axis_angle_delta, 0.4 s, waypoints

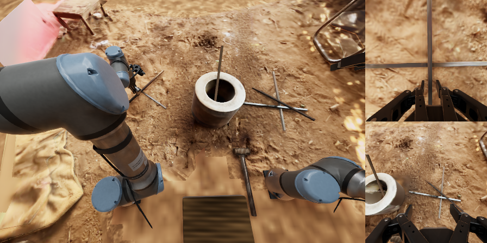R 382 -451 428, 49 2 -87, 1 -100 -2, 87. L 585 421 33, 0 0 -100, -64 -77 0, 31. Camera 49 124 749, 40 -2 -91, -3 -100 1

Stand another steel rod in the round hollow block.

left position: 0.1 -0.1 -1.3; rotation: 0.79 -0.50 -0.35 0.2; gripper: 3.2
